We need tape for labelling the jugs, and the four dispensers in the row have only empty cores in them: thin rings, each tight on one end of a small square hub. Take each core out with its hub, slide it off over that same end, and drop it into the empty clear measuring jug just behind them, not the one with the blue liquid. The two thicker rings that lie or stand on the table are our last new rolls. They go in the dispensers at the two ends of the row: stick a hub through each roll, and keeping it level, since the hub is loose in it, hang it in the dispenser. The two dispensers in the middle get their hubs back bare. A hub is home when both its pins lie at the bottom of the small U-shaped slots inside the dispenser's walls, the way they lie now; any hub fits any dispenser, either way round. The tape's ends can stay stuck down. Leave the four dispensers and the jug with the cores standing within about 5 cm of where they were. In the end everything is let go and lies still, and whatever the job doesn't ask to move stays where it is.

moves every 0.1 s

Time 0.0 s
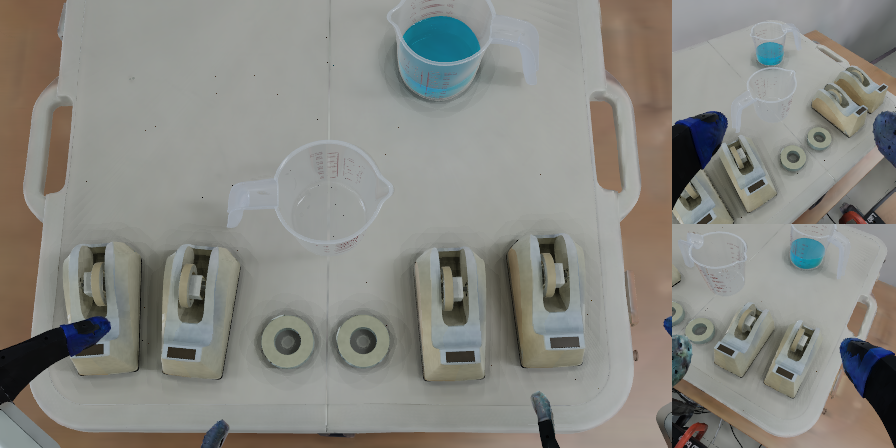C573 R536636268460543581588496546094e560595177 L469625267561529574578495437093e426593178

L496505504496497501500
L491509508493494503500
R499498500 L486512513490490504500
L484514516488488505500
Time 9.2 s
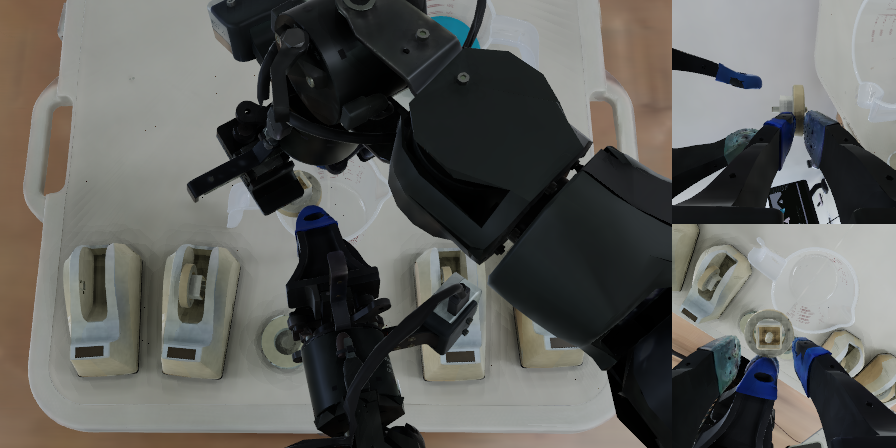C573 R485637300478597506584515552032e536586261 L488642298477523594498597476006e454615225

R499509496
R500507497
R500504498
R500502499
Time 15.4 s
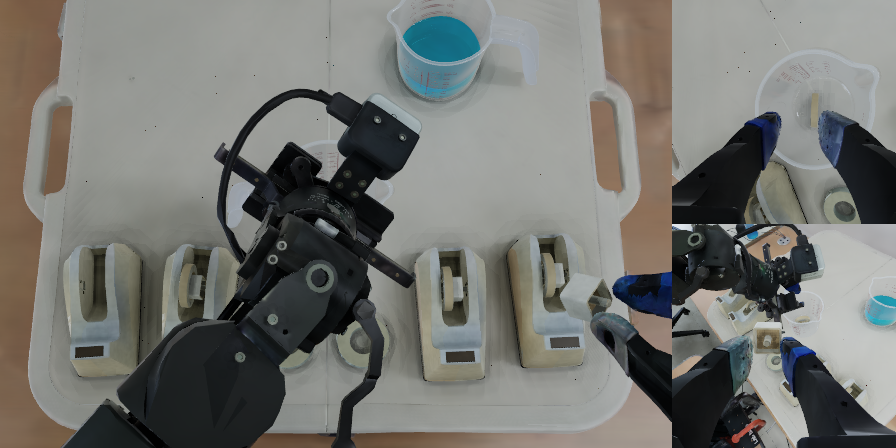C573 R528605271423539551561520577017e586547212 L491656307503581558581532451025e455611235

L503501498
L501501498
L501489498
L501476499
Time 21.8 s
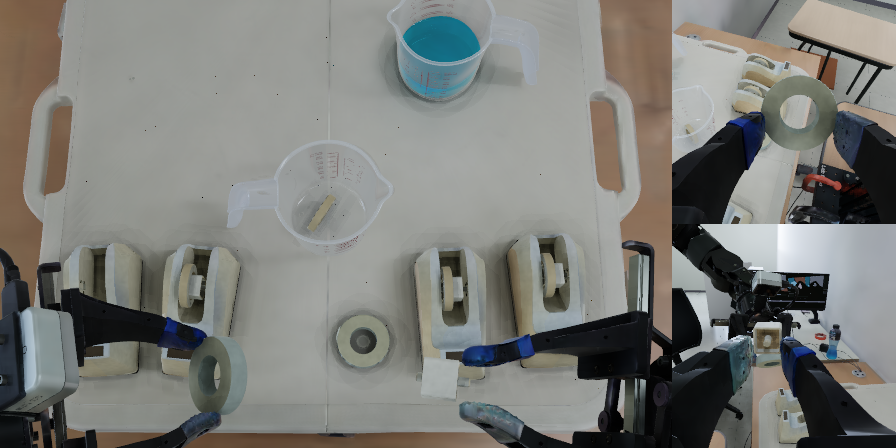C573 R508598259404475510510499599017e583586214 L477622263594529518523486404043e404576217

R487496496508491511490e490517519 L495466483501499482490
R487496496509492510490 L495466483500499483490
R486495496509492511490 L495466482501500483490
R485495496508492511490 L495466482501500482490
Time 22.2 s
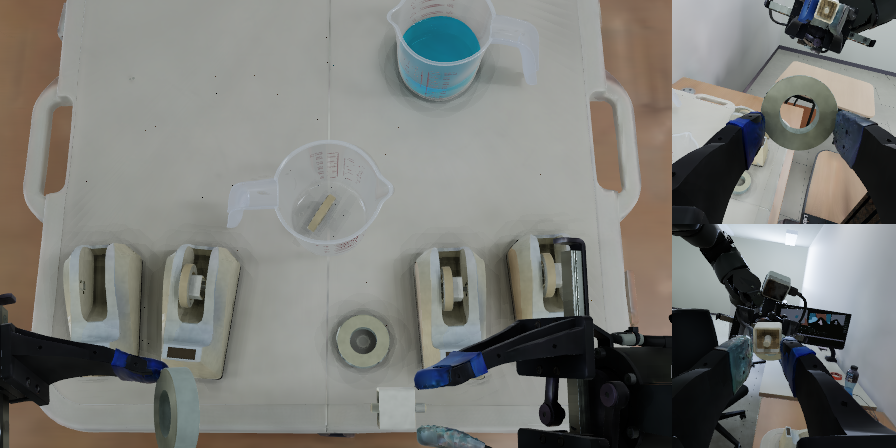C573 R504597256407462495499489599017e578592219 L475608258598506519520483403043e402569214

R480494495508492511490e484513523 L497466484500499482490
R475493494509492511490e482511526 L499467485500500483490
R471495494506494506490 L508471491501500485490
R469494497503498503490 L517475497501500486490
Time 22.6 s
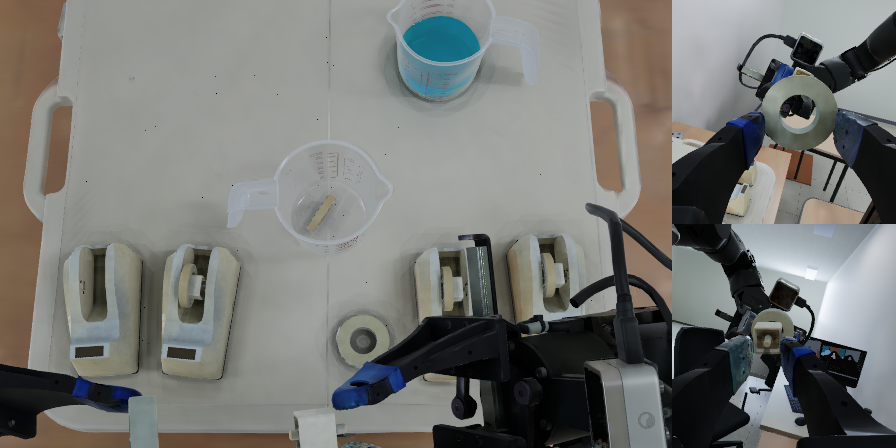C573 R493594254415452481490478597017e571598228 L476594253596481520516480403043e402566213

R477496498 L517486499500500491490
R485496498e496498512 L513496500500500496490
R493498499e500495510 L507499500
R497500499 L503498500
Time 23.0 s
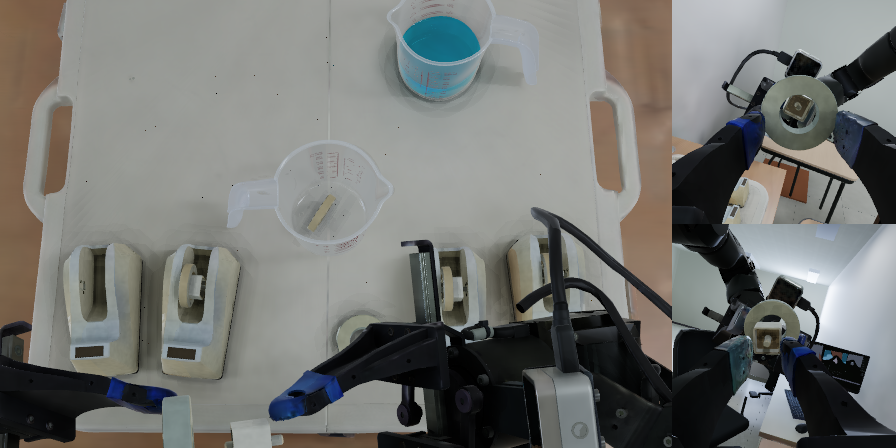C573 R488593252416450480490477597017e569599231 L479592253595476520515478404043e402569214

R500500502 L502498500
hold
hold
hold
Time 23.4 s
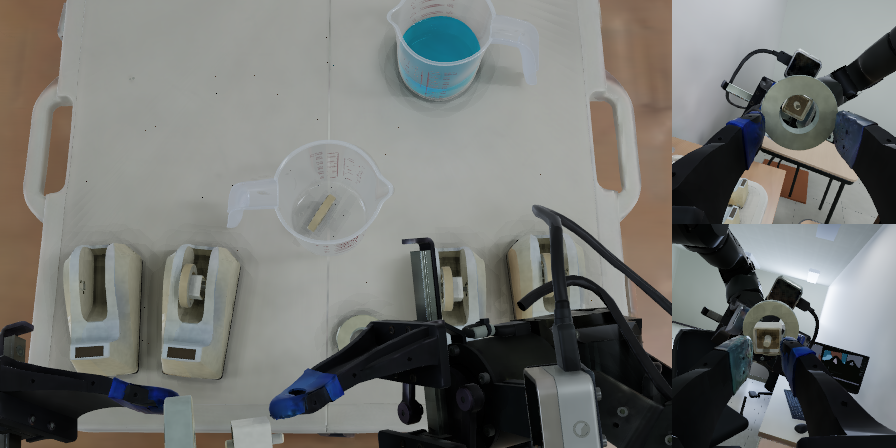C573 R488593253416450479490477597017e569599231 L480592253595476520515478404043e402569214

hold
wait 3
L502501501
L505501501
L506501501
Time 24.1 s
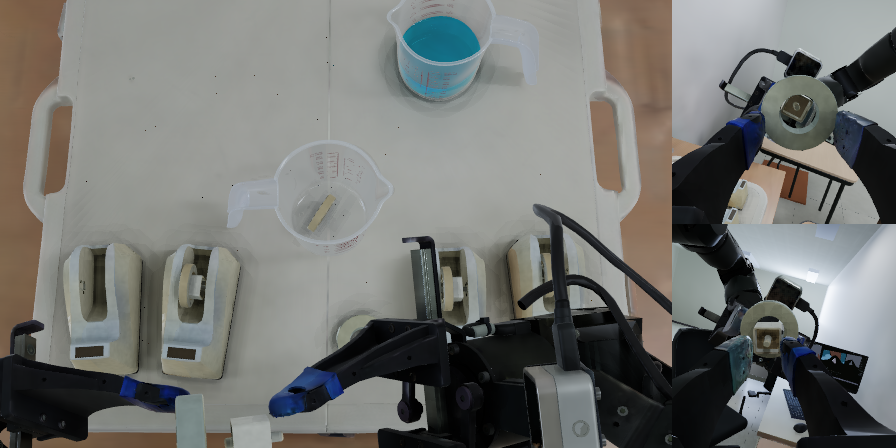C573 R487593253415451480490477597017e569598231 L481592253595475520515478404043e402570214

L506501501
L505501501
L505500501
L505500501
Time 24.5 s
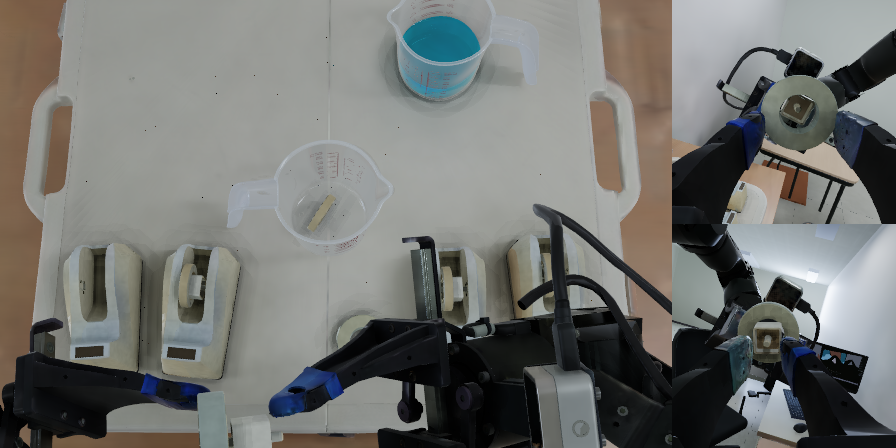C573 R487593253415451480490477597017e569598231 L483592253595475520515478404043e403572214

L505500501
L505500501
L505500501
L505500501
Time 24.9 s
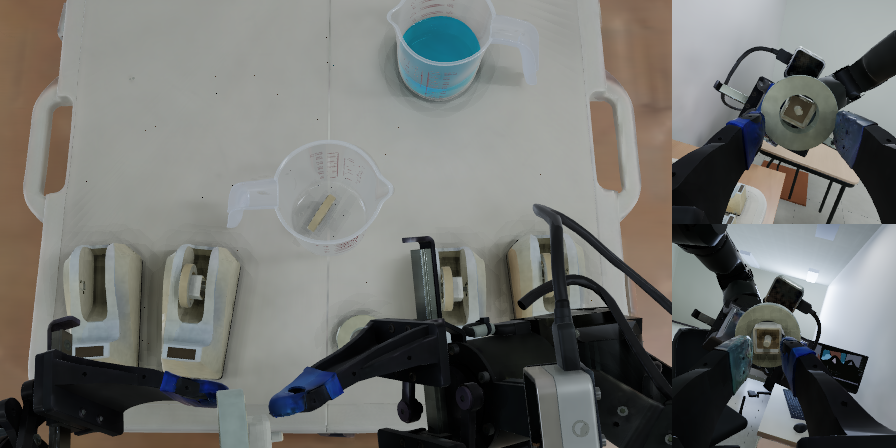C573 R487593253415451480490477597017e569598231 L485593254595475520515478404043e403574215

L505501501
L503500500
L502500500
hold
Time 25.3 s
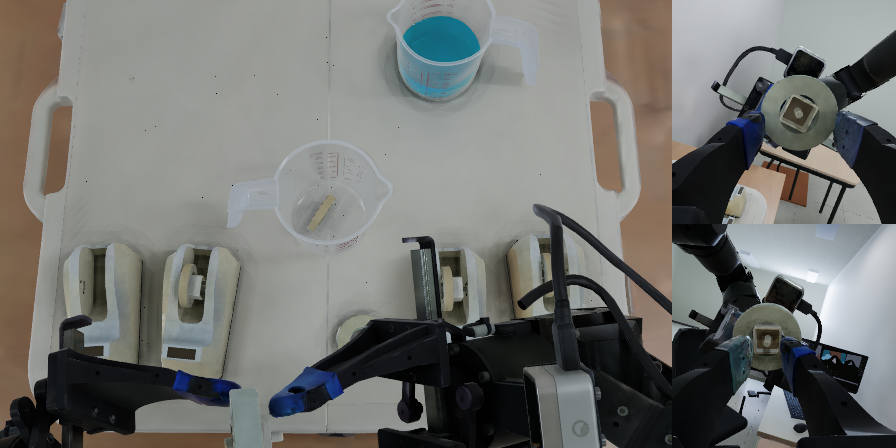C573 R487593253415451480490477597017e569598231 L487593254595475520515478404043e404575215

hold
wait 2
L500500500500500500514
L500500500500500500514
L500500500500500500511
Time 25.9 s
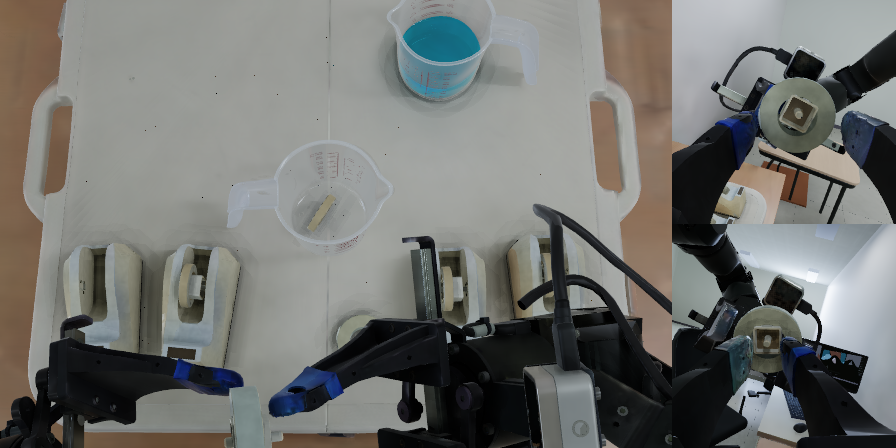C573 R487593253415451480490477597017e569598231 L487593254595475520515478404054e404575215

hold
hold
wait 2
L494499499
L487497498
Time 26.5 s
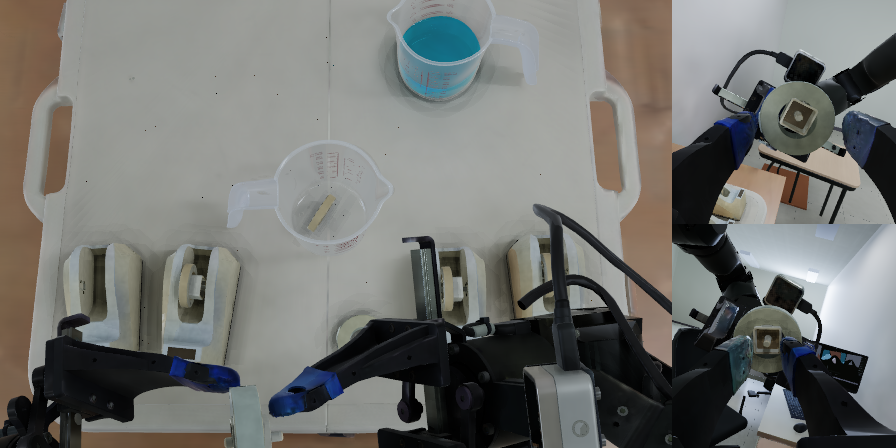C573 R487593253415451480490477597017e569598231 L486592254594474521515478404055e403574215

R500503503500501500490 L484499505498497507500
R500505505500503499490 L485502512495495512500
R500510512499506498490 L492502515494493515500
R500514516499508498490e499500502 L497502517494493516500
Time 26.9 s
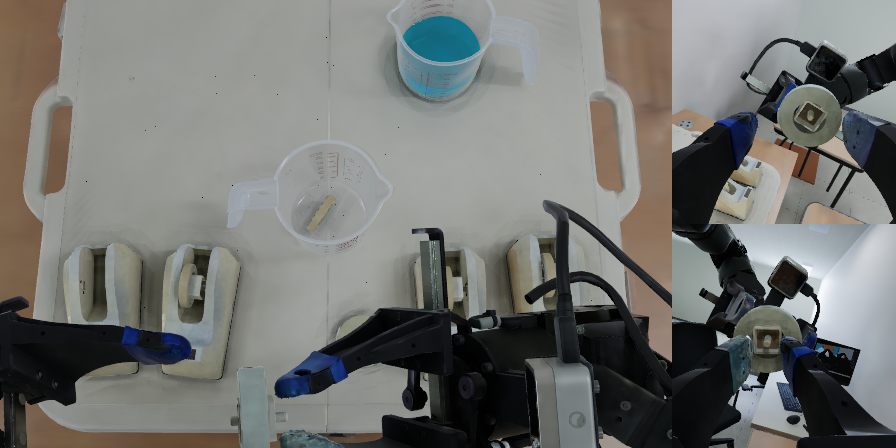C573 R488596256413453485496477597017e569599231 L481593259595492530527474407055e402565213

R500517520499510497490 L499501517495493516500
R500518518499510497490 L498502519495493516500
R500516520499510498490 L499503518495493516500
R500516520499510498490 L499503518496492516500
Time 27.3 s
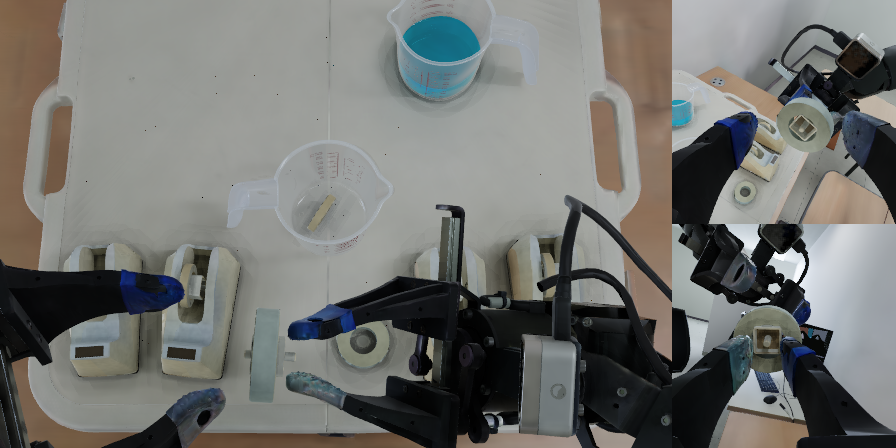C573 R488602264410456497508477597017e568600232 L481595267590517540543473414055e402560212

R500517520499511497490 L500504516495492516500
R501518520499511497490 L501505516495493515500
R501517519498510498490 L502505516495493515500
R500517519498510498490 L503506516495493515500
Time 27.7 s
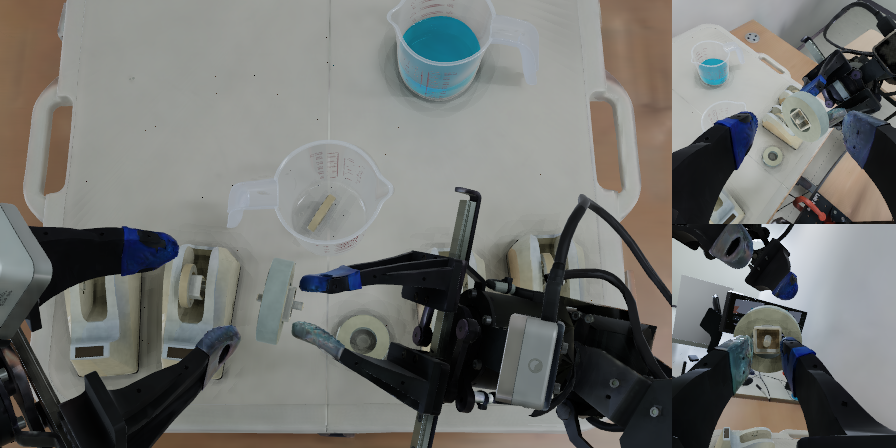C573 R488609272409460511522477595017e565602231 L480600274577542547559478423055e402564214

R500517519499510498490 L504506514496493514500
R500517520499511498490 L504507514496493514500
R500517520499511497490 L505509513495493514500
R500517519499510497490 L505510514495493514500
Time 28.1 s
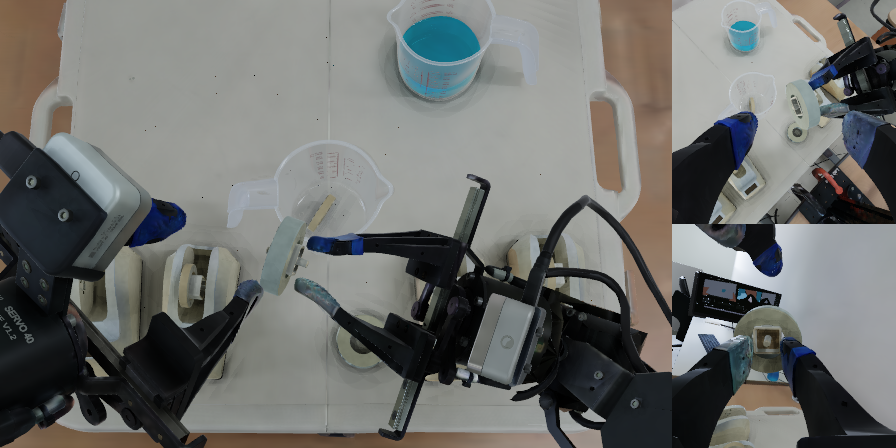C573 R488615279410463523533476591017e562604231 L481604279562560551571486431055e404575221

R501517520499510498490 L506511513495493513500
R500517520498511498490 L506513513494492514500e524526536
R500517518498510498490 L505515515494492515500e527521537
R500516517499509498490 L507516515494493513500
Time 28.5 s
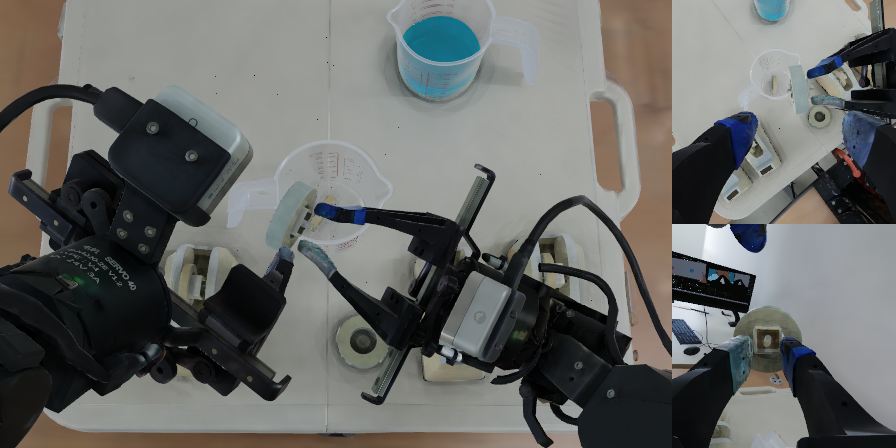C573 R489623287413468538546476585017e558606232 L483610285539577551580499441055e415586237

R500513515499508499490 L506520516495494511479
R500509512499507499490 L507522516496495509479
R500506508499505499490 L504518511497497505481
R500504505 L502511506499499501491
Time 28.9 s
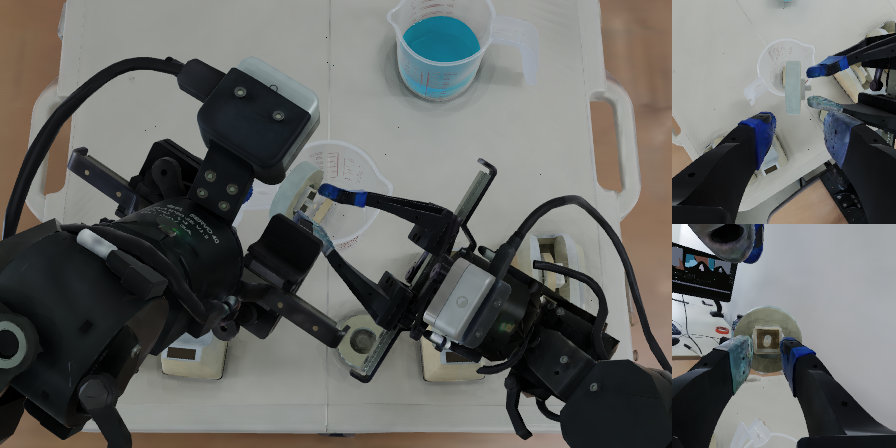C573 R489626291416470544552475582017e555608233 L485617289529582549583504445031e422588245

R500503502 L499505503
L499503501
L499503500
L499503500
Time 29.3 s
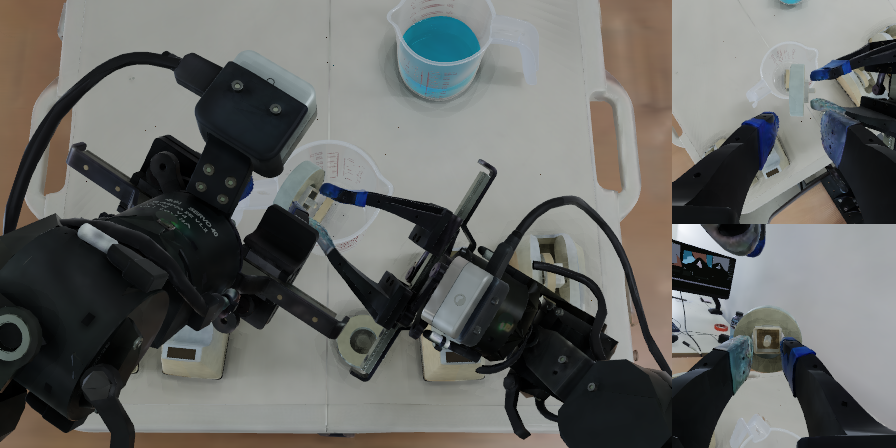C573 R489627292416471546553476581017e554608233 L485617291528582550584504446028e422588245

L499503500
L499503500
L499502500
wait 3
L501507502
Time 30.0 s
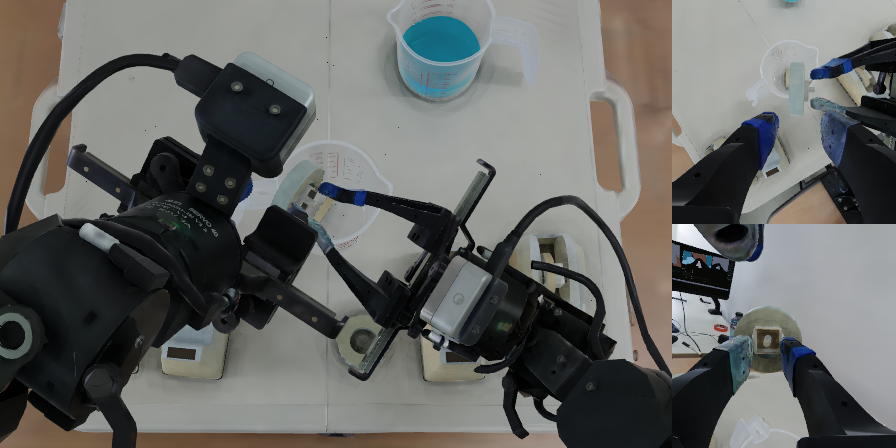C573 R489627292416471546553476581017e554608233 L485618291528582550584504446028e422588245

L502514505
L503516504
L502513504
L503509504
